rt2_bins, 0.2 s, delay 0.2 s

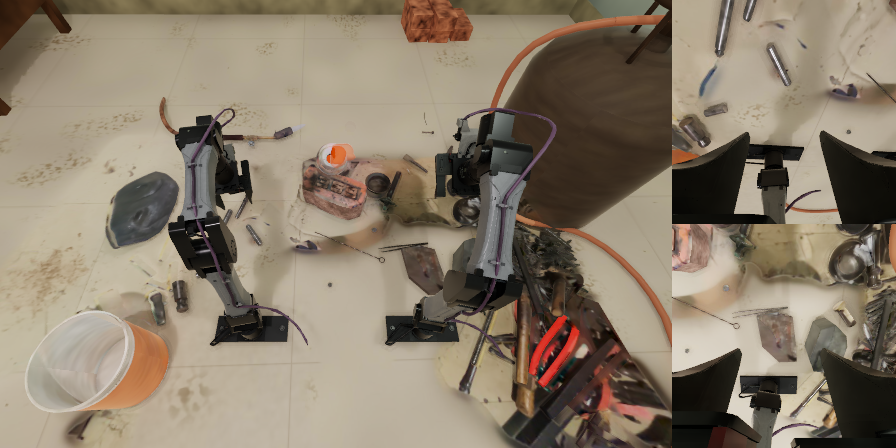R 276 -296 310, 50 0 -86, 2 -100 1, 87. L 315 295 208, 16 -5 -99, 22 -97 9, 77. Camera -193 19 944, 51 -1 -86, 0 -100 2

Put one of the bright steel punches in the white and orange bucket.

0 128 128 128 128 128 128 0 129 128 98 124 152 146 115
